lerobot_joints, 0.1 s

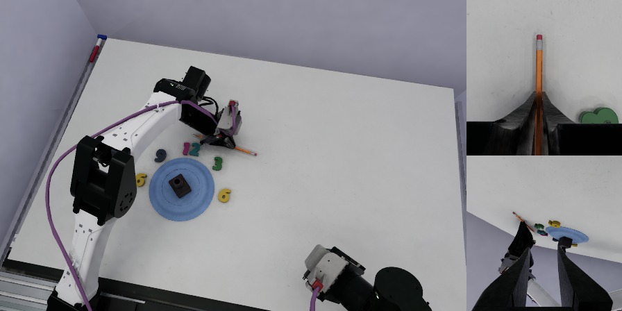R joints 25 41 30 -25 -22 -34, 206 -158 144, 53 65 -55, -85 45 -28, 32. L joints -14 147 122 -57 58 79, 466 62 20, -12 -85 -52, -99 14 1, 5. Camera 145 1 779, 36 7 -93, 19 -98 0
{"right_j1.pos": 25.3, "right_j2.pos": 40.6, "right_j3.pos": 30.5, "right_j4.pos": -25.5, "right_j5.pos": -21.9, "right_j6.pos": -33.7, "right_grip.pos": 34, "left_j1.pos": -14.3, "left_j2.pos": 146.8, "left_j3.pos": 122.0, "left_j4.pos": -57.0, "left_j5.pos": 58.1, "left_j6.pos": 79.2, "left_grip.pos": 5}

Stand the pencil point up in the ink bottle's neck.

{"right_j1.pos": 25.4, "right_j2.pos": 40.0, "right_j3.pos": 30.5, "right_j4.pos": -25.4, "right_j5.pos": -21.9, "right_j6.pos": -33.7, "right_grip.pos": 34, "left_j1.pos": -14.6, "left_j2.pos": 144.3, "left_j3.pos": 131.8, "left_j4.pos": -68.8, "left_j5.pos": 58.0, "left_j6.pos": 80.1, "left_grip.pos": 0}
